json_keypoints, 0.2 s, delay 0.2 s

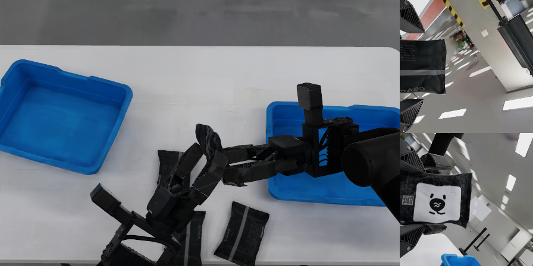R 394 -40 213, -29 95 11, 63 28 -73, 75. L 423 -29 239, 81 -53 27, -50 -37 78, 96. Camera 129 -21 845, 46 2 -89, 5 -100 0
{"right": {"points": [429.1, -154.2, 199.9, 364.5, -53.1, 247.4, 424.2, -27.0, 178.4]}, "left": {"points": [325.9, 33.8, 206.6, 393.4, -50.9, 284.3, 452.0, -7.7, 193.8]}}

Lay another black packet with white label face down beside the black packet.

{"right": {"points": [429.2, -154.5, 200.1, 377.0, -47.9, 233.0, 411.8, -32.8, 192.8]}, "left": {"points": [324.8, 34.9, 205.8, 402.7, -42.2, 267.3, 440.5, -14.3, 208.9]}}
